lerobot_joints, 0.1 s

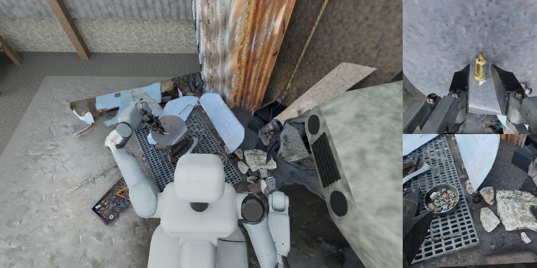R joints -121 69 71 135 27 -29 -30, 300 -338 358, 78 20 -58, 25 -97 0, 101. L joints -35 -57 109 -46 122 18 -68, 597 274 316, -7 -41 -91, 99 -17 0, 23. Camera -199 -7 1617, 52 0 -86, 1 -100 0
{"right_j1.pos": -121.0, "right_j2.pos": 69.3, "right_j3.pos": 70.5, "right_j4.pos": 134.9, "right_j5.pos": 27.2, "right_j6.pos": -28.6, "right_j7.pos": -29.9, "right_grip.pos": 100, "left_j1.pos": -34.6, "left_j2.pos": -56.5, "left_j3.pos": 109.4, "left_j4.pos": -45.6, "left_j5.pos": 122.3, "left_j6.pos": 18.4, "left_j7.pos": -67.8, "left_grip.pos": 23}

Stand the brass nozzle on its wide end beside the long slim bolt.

{"right_j1.pos": -121.0, "right_j2.pos": 69.3, "right_j3.pos": 70.5, "right_j4.pos": 134.9, "right_j5.pos": 27.2, "right_j6.pos": -28.6, "right_j7.pos": -29.9, "right_grip.pos": 100, "left_j1.pos": -34.3, "left_j2.pos": -56.7, "left_j3.pos": 109.5, "left_j4.pos": -45.6, "left_j5.pos": 122.4, "left_j6.pos": 18.3, "left_j7.pos": -67.5, "left_grip.pos": 23}
